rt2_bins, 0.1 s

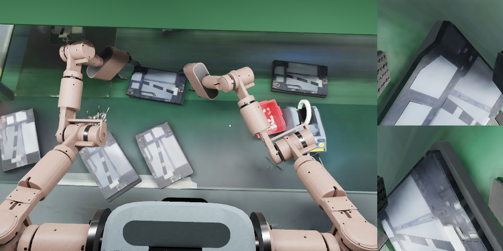R 646 2 55, 46 41 -79, -59 -52 -62, 82. L 681 245 57, 30 -47 -83, 44 -70 56, 82. Camera 46 -11 1159, 33 0 -94, 3 -100 1

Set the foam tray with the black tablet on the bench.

0 128 128 124 128 128 128 1 128 127 124 128 128 128 1
